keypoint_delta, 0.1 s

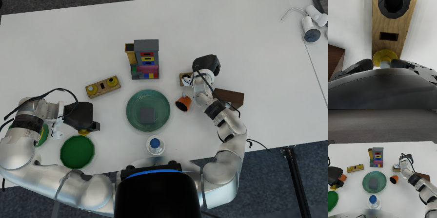R 176 677 346, 34 94 3, -17 3 99, 26, tips -23 64 122, -23 104 122, -53 48 55. L -283 644 123, -26 92 -27, 96 23 -14, 17, tips 23 69 120, 27 102 117, 58 47 55. Camera 725, 0 96 29, 100 0 0

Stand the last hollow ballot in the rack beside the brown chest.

R484479488508501509495498524t500500500i500499500 L526489520503507529521513521i500500500
